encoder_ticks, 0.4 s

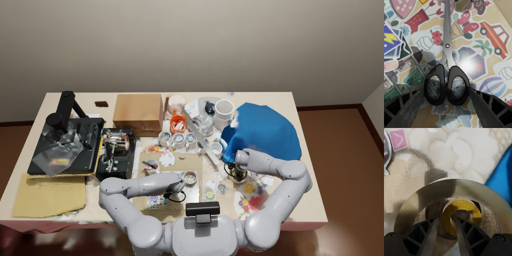R joints -3 -42 -41 -88 44 37 31, 378 -257 19, 0 0 -100, 97 -25 0, 19. L joints 24 -47 19 -108 -156 -39 65, 308 152 13, 12 16 -98, 80 -60 0, 58. Camera -90 34 1391, 52 -2 -86, -5 -100 -1
2012,1572,1586,1047,2553,2468,2403,19,2324,1516,2270,815,278,1601,2791,58

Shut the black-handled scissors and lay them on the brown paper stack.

2035,1584,1584,1026,2549,2480,2416,18,2324,1515,2270,814,278,1599,2792,18
